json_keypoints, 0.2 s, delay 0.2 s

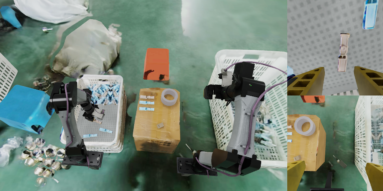R 275 -354 610, 46 0 -89, 0 -100 -1, 94. L 307 348 188, -1 -8 -100, -97 24 -1, 45. Camera -152 -22 1252, 52 2 -85, 7 -100 1
{"right": {"points": [220.1, -354.2, 716.7, 275.2, -296.7, 610.3, 274.7, -411.1, 609.6]}, "left": {"points": [307.5, 357.4, 307.3, 275.4, 355.5, 187.3, 338.1, 340.1, 188.1]}}

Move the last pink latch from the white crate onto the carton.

{"right": {"points": [220.1, -354.2, 716.8, 275.3, -296.7, 610.4, 274.8, -411.1, 609.7]}, "left": {"points": [302.8, 366.1, 293.5, 268.5, 364.1, 173.9, 332.2, 348.0, 174.0]}}
